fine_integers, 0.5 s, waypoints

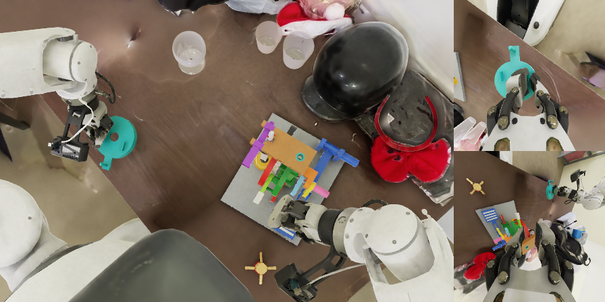R 303 -33 323, -30 57 -76, -7 78 62, 21. L 179 366 88, -28 -35 -89, -46 87 -20, 4. Camera 203 -3 1264, 13 12 -98, 69 -72 0
30285,-3299,32276,2435,-27087,-9262,2068,17877,36618,8808,6063,-26850,4071,376

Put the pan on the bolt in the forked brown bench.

31857,13606,36812,2496,-22545,-14791,1962,21938,29327,16562,4923,-29392,11138,0
